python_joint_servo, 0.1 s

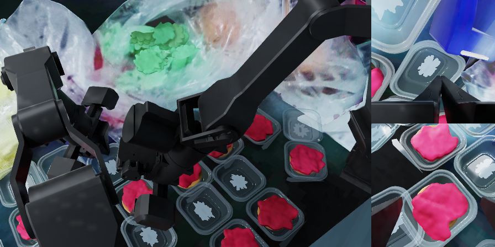R joints 44 106 47 3 3 4, 302 15 46, 45 35 -82, 62 -79 0, 86. L joints -26 146 123 -68 20 -45, 408 -6 48, -16 -29 -94, 35 -91 23, 0. Camera 26 210 635, 40 -48 -78, -78 -62 -1
right.servo_j([0.759, 1.851, 0.829, 0.056, 0.056, 0.074])
right.gripper.move(0.086)
left.servo_j([-0.452, 2.540, 2.146, -1.186, 0.341, -0.787])
left.gripper.move(0.000)

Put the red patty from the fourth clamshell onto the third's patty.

right.servo_j([0.757, 1.861, 0.827, 0.066, 0.049, 0.066])
left.servo_j([-0.453, 2.543, 2.133, -1.173, 0.341, -0.788])
